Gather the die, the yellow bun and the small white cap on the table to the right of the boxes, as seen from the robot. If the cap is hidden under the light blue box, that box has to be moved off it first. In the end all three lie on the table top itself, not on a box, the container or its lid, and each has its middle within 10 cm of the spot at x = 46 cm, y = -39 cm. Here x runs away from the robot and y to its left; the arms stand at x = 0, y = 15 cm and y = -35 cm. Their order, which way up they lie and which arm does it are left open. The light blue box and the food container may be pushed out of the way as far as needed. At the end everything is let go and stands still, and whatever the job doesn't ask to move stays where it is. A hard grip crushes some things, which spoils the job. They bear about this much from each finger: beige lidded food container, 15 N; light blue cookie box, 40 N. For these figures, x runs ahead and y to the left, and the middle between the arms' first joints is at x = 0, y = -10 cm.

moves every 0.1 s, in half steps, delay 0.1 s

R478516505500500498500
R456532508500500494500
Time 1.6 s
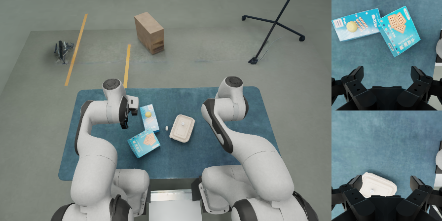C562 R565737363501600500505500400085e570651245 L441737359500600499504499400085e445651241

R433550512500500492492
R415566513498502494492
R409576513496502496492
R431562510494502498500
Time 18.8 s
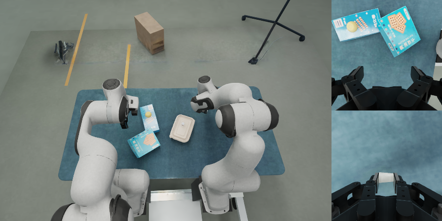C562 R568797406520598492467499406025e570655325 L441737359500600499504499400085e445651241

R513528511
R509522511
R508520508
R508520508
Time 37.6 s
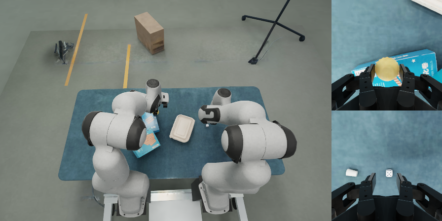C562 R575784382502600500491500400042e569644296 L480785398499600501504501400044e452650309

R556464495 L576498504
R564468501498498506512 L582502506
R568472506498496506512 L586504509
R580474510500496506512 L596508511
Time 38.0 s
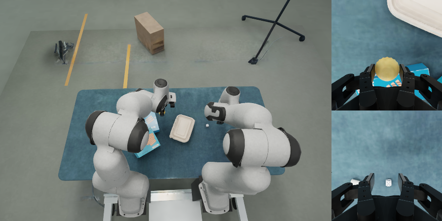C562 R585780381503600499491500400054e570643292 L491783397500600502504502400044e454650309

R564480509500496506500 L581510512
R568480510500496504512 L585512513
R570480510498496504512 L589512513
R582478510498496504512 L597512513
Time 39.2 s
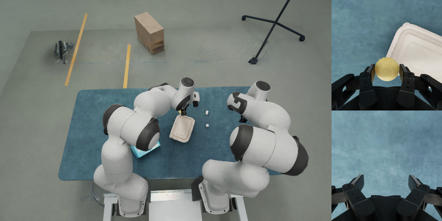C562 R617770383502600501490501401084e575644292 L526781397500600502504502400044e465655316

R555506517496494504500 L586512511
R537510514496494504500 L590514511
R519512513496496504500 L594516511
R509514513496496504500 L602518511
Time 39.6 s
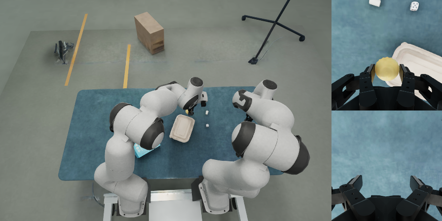C562 R623769383502600501490501401085e576644293 L537780397500600502504502400044e469659318

R505514510496496504500 L586518511
R505512510496496502500 L584538510
R505512510496496502500 L580556510
R505512510496496502500 L584570510
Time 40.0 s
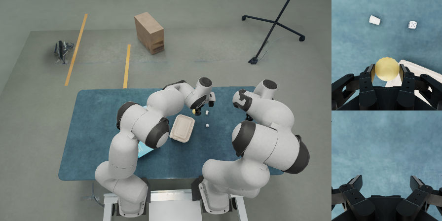C562 R623769383501600501490501401085e576644294 L549782397500600502504502400044e474663321

R505512510496496502500 L567562512
R505512510496496502500 L551572513
R505512510496496502500 L535576514
R505510510 L525578515
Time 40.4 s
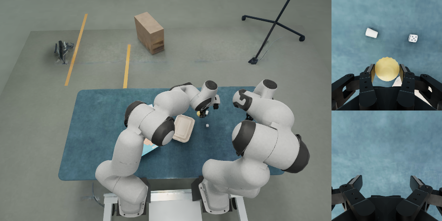C562 R624770384501600500491500400085e577644295 L556790396499600500503500400044e479669326

R504506508 L521574515
R502502504 L521562513
L519552513
L519544513
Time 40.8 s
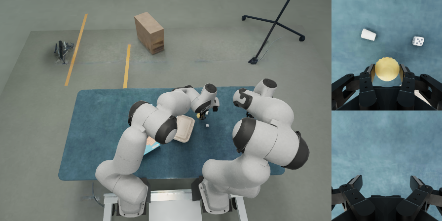C562 R624771385501600499491499400085e578645297 L556798396499600499504499400044e482673328

L517540513
L515538513
L515538511
L515538511
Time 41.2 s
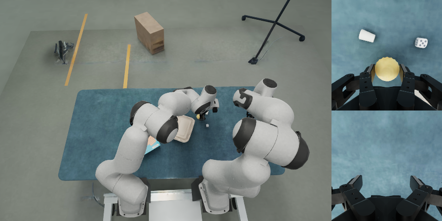C562 R624771385501600499492499400085e578645297 L557801396499600500504500400044e483675330

L515538511
L515534511
L515528511
L513522511
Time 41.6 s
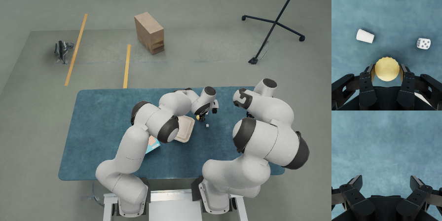C562 R624771385501600499492499400085e578645297 L557804396499600499504499400044e483677330

L513518513
L513518513
L513518511
L513518511
L513518511
L513518511
L514518509
L514518509
L514518509
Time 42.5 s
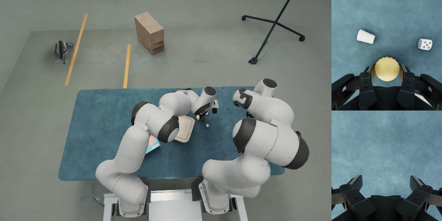C562 R624771385501600499492499400085e578645297 L557804397499600500504500400044e484677331

L512516507
L510512507
L510512507
L508510506
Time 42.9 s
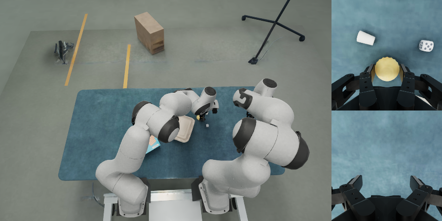C562 R624771385501600499492499400085e578645297 L558805397499600500504500400044e484678331

L508510506
L508510506
L508510506
L508510506
L508510504
L506510504
L504506502
hold
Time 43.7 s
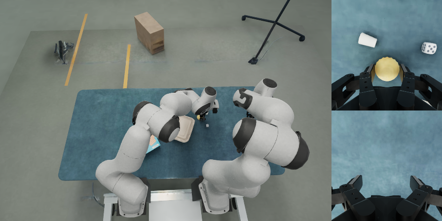C562 R624771385501600499492499400085e578645297 L559806398500600500504500400044e484679332

hold
L498502496
L498502496
L498502496500500500522
L498502496500500500522
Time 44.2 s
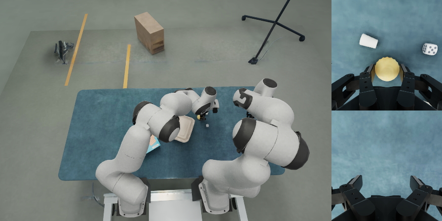C562 R624770385501600499492499400085e578645297 L559806398500600500504500400044e484680332

L498502496500500500522
L498502496500500500516
hold
hold
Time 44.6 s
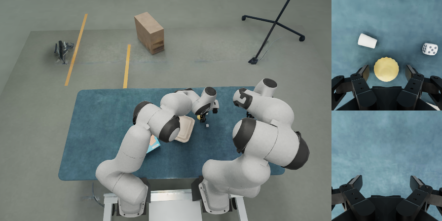C562 R624770385501600499492499400085e578645297 L559807398499600499504500400066e484679332

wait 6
L498470498
L498442498
L494400496
L487366487
L473346475496500502513
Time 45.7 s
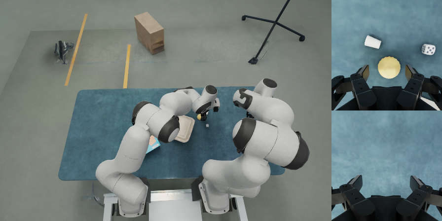C562 R624771385501600499492499400085e578645297 L559798400500600502504502400066e483675329

L460342460494500500513
L449362449492500498518
L443384441492500498507
L453428447490502497506
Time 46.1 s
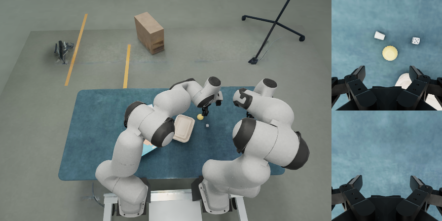C562 R624771385501600499492499400085e578645297 L555776398499600504505504400085e477665322

L466464456490502497500
L482490465488504495500
L492504472488504495500
L497504476488504495500
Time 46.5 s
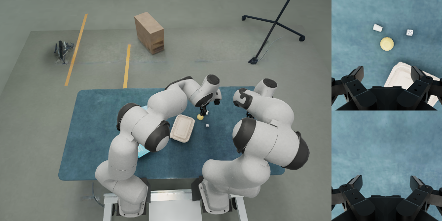C562 R624771385501600499492499400085e578645297 L551771395497600504506505400085e474660317

L499502480488504495500
L501498480490504493500
L501498482490504493500
L501498482490504493500
L501498482490504493500
L501498482490504493500
L501498482490504493500
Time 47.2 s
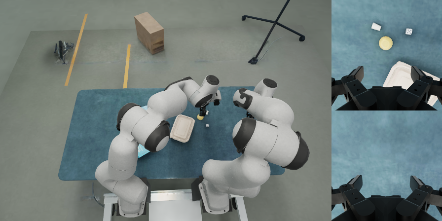C562 R624771385501600499492499400085e578645297 L551772395498600503506504400085e474660317

L499498484492504496500
L497496490494502498500
L496496492
L498494494
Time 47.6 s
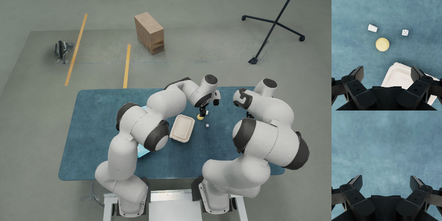C562 R624771385501600499492499400085e578645297 L551772394500600501505501400085e473660318

L498494492
L498494494
L498494494
L498494494
L498494494
L498494494
L498494494
L498496496
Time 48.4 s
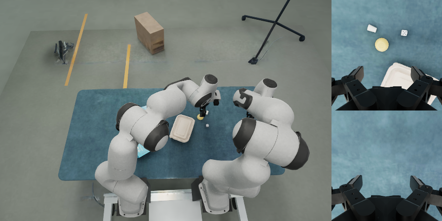C562 R624771385501600499492499400085e578645297 L552771393500600500504500400085e473660317

hold
hold
hold
hold
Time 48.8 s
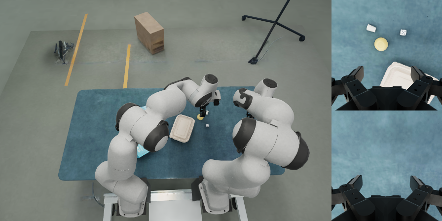C562 R624771385501600499492499400085e578645297 L551771393500600500504500400085e473659317

hold
hold
hold
hold
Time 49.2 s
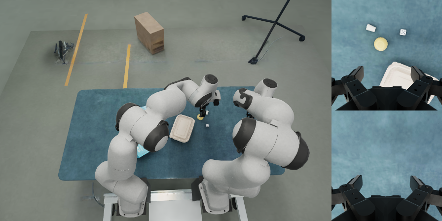C562 R624771385501600499492499400085e578645297 L551771392500600500504500400085e473659317

hold
hold
hold
hold
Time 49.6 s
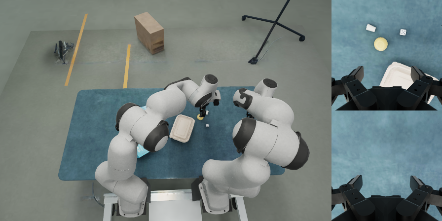C562 R624771385501600499492499400085e578645297 L551771392500600500504500400085e473659317

hold
hold
hold
hold
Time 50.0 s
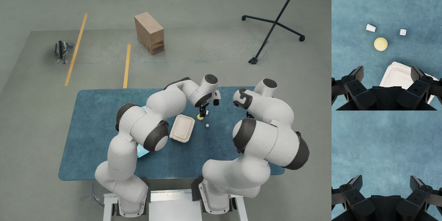C562 R624771385501600499492499400085e578645297 L551771392500600500504500400085e473659317

done
